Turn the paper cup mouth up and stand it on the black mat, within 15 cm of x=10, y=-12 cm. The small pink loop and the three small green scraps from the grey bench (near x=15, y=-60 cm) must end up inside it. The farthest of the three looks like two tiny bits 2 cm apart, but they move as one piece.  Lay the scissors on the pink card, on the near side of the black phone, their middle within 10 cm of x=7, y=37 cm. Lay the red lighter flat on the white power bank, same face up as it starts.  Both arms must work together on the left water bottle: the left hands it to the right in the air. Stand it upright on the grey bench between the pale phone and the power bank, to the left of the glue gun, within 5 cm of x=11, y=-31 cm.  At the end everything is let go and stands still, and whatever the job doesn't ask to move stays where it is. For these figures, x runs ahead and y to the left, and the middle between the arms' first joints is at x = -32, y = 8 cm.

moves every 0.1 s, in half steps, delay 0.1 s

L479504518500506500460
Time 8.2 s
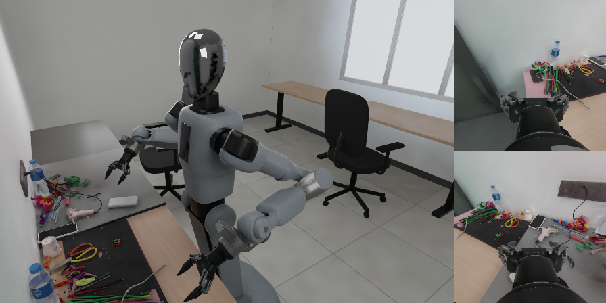C525 R351696569458560431416503554103e470662626 L464691407423558472467502595102e586645491

L456508535499512497460
L423510560499520497460e508504427
L404512577499526497460e503510399
L395516590502528497464
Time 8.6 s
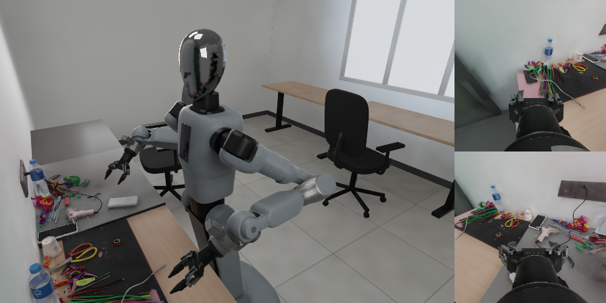C525 R351696569458560431416503554103e470662626 L453693415422559480477503597056e586647481

L394514588500528496477
L391514588500530496491e457526346
L392514587500528496500e444486291
L400522586498528495500
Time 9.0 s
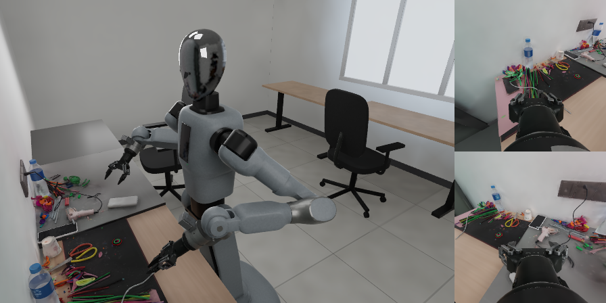C525 R351696569458560431416503554103e470662626 L431696433421562496496502600027e578652454

L402524585498530495500
L401524584499530493500e354486334
L400524577497528494500e338486360
L397526578497528494500
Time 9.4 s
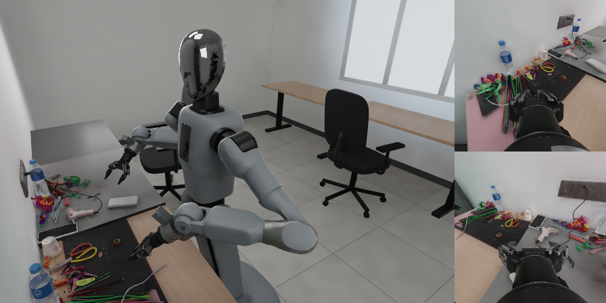C525 R351696569458560431416503554103e470662626 L410700451424564512517502599027e554650418

L395526579498528495500
L395524574498528495500
L397524574497528494500e329482462
L396524573497526494500e333478480
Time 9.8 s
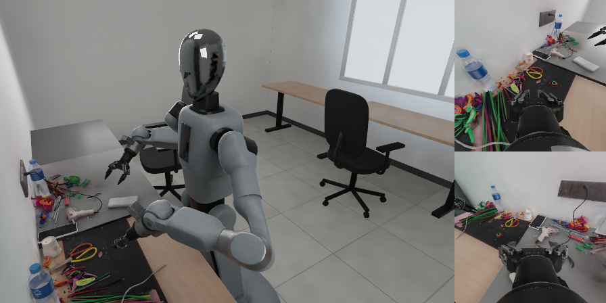C525 R351696569458560431416503554103e470662626 L389704469431567527537501593027e519650403

L397526571497526494500
L399540567497524496500
L400552561497520496500
L420582549498512495500e391496540
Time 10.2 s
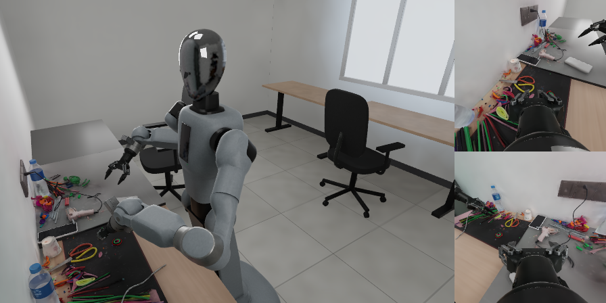C525 R351696569458560431416503554103e470662626 L368709487439569539554500584027e489648404

L430596535497508496500e409498541
L458594513497504496500
L474572502
L490542494
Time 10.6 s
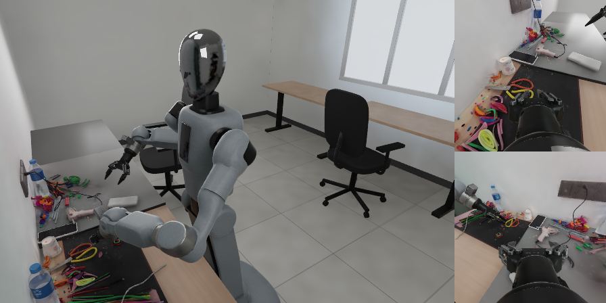C525 R351696569458560431416503554103e470662626 L356725494443570543559500580027e472649412

L500518500e492496502
Le493490496
hold
hold
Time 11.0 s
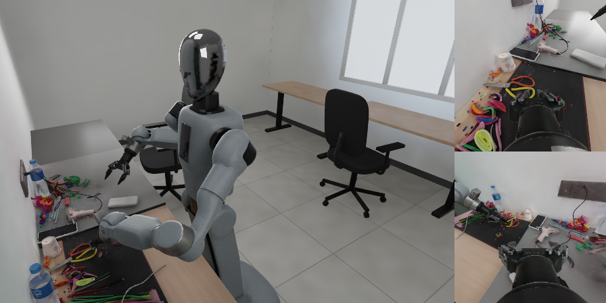C525 R351696569458560431416503554103e470662626 L356729494443570542559500581027e471650413

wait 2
L499504502
L499508502
L499512502
L501516503e485486498
L503516504e482482499
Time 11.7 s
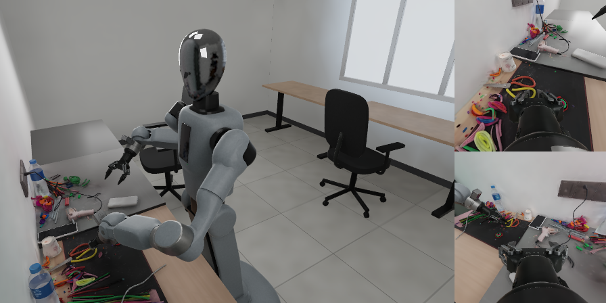C525 R351696569458560431416503554103e470662626 L355730495443570542559500581027e470649414

L498514499
L498512499
L499512502
L501514503e488490500
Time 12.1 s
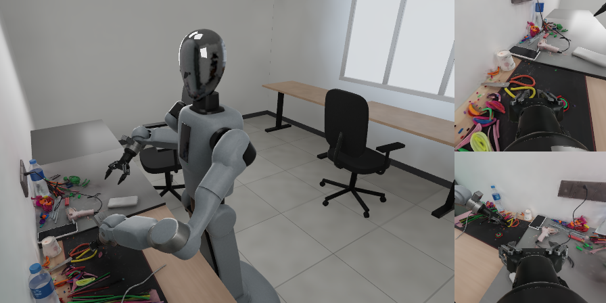C525 R351696569458560431416503554103e470662626 L354732495442570542559500581027e468647414

L503516504e486488501
L501508498
L499508497
L498510499
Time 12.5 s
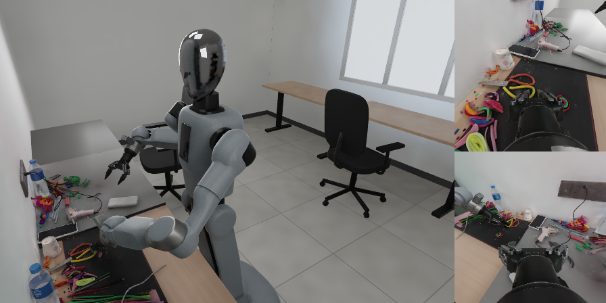C525 R351696569458560431416503554103e470662626 L354734495443570542559500581027e466646414

L500510500
L503514502
L500500500
L500500500500500500500
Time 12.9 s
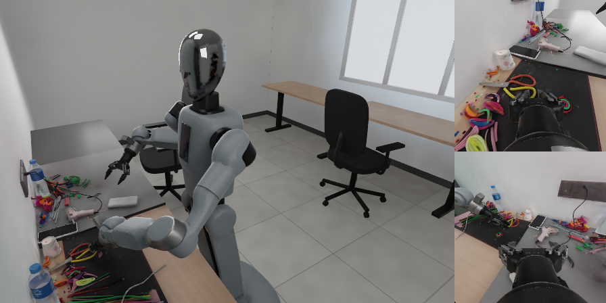C525 R351696569458560431416503554103e470662626 L353734496442570542559500581027e466646414

hold
hold
L503504499500500500474
L503504499500500500474
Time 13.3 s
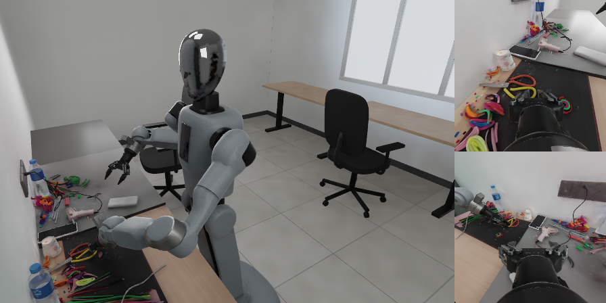C525 R351696569458560431416503554103e470662626 L353734496442570542559500581022e466646415

L503504499500500500484
L503502502500500500493
L502460501500500500493
L502418501501500498493e498458474
